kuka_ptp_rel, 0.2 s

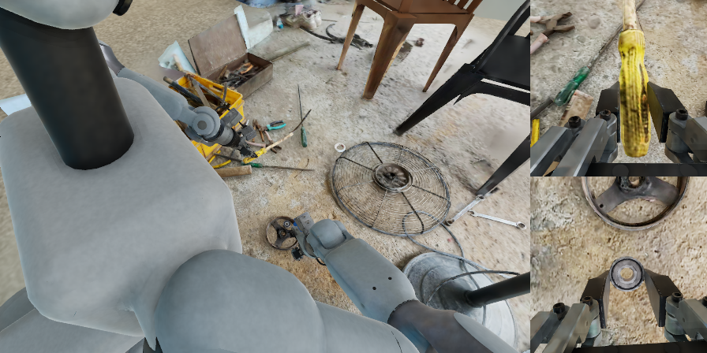R joints -4 47 -80 100 42 -42 -11, 308 -93 101, 2 24 -97, 99 -15 -1, 32. L joints 43 -13 33 -120 -90 15 -39, 398 281 233, 55 -7 -83, -10 -99 2, 22. Camera 24 -265 996, 36 46 -81, 79 -61 0

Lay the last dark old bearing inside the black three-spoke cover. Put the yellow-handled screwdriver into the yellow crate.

R: PTP_REL {A1 3.72, A2 9.51, A3 -3.30, A4 -5.84, A5 2.25, A6 0.71, A7 -1.69}
R: GRIP(0.0)
L: PTP_REL {A1 2.84, A2 8.24, A3 0.13, A4 -1.70, A5 -3.61, A6 -7.21, A7 2.15}
L: GRIP(0.0)
